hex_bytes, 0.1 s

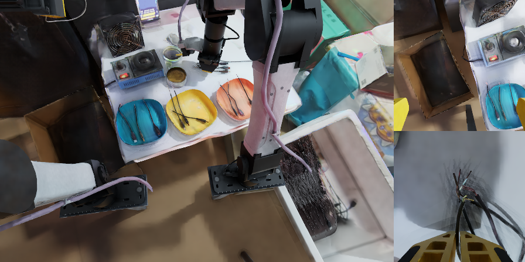R 79 533 473, 0 100 -3, 25 2 97, 2. L -281 245 321, -7 88 47, 99 1 14, 94. Camera 552, 7 91 40, 100 -7 0

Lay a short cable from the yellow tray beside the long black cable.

809800800800800800FFF800800800800800800000
